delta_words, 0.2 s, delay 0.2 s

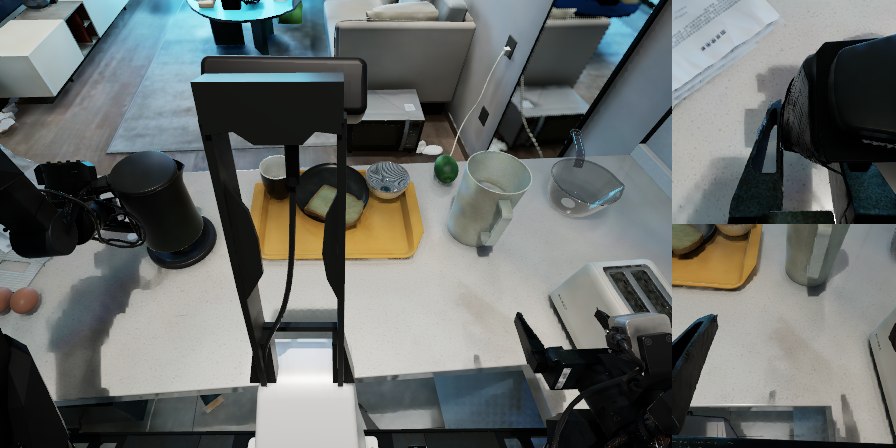R 308 442 190, -1 33 94, 100 -5 2, 101. L -468 545 466, -39 60 70, 91 11 41, 21. Camera 708, 1 78 62, 100 -2 0

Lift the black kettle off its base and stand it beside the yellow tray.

L right 1 up 4 away 3 tipaway 1 close 21
